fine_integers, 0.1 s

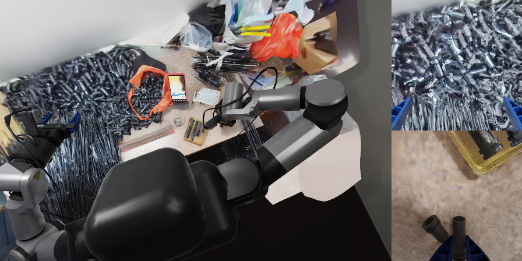R 239 -314 18, 1 0 -100, 97 25 0, 13. L 436 310 232, 77 -24 -59, -29 -96 0, 102. Camera 102 -119 875, 15 -5 -99, -35 -94 -1
23888,-31427,1760,19221,24782,33,1259,43648,31043,23152,26566,-4027,13544,10210

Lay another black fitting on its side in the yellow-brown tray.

23811,-31419,2424,19239,24799,11,336,43648,31043,23152,26566,-4027,13544,10220
